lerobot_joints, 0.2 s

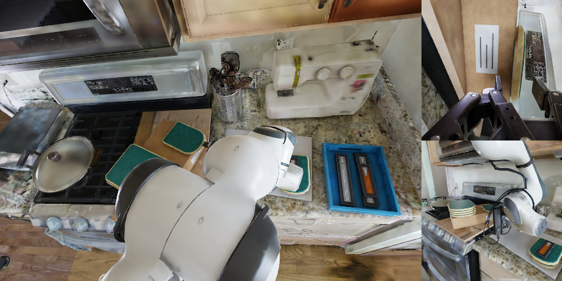R joints -35 33 3 -120 80 98 -62, 566 -53 129, 44 88 -17, 8 15 99, 41. Camera 142 -205 847, 53 16 -83, 7 -99 -15
{"j1.pos": -34.9, "j2.pos": 33.2, "j3.pos": 3.4, "j4.pos": -119.7, "j5.pos": 80.0, "j6.pos": 97.9, "j7.pos": -62.0, "grip.pos": 47}

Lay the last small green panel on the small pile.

{"j1.pos": -33.6, "j2.pos": 31.7, "j3.pos": 5.3, "j4.pos": -122.1, "j5.pos": 83.4, "j6.pos": 101.2, "j7.pos": -62.5, "grip.pos": 47}
